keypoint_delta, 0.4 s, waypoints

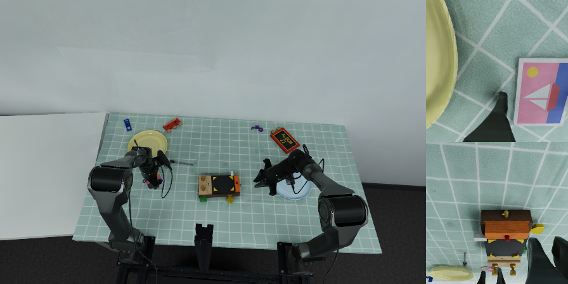R 204 922 381, -49 87 -4, 5 -1 -100, 15. L -235 1008 429, 0 100 -1, 53 -1 -85, 70. Camera 1025, 2 85 53, 100 -3 0

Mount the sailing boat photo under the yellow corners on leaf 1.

R501500498499499508499500499 L501504495500501509503499500
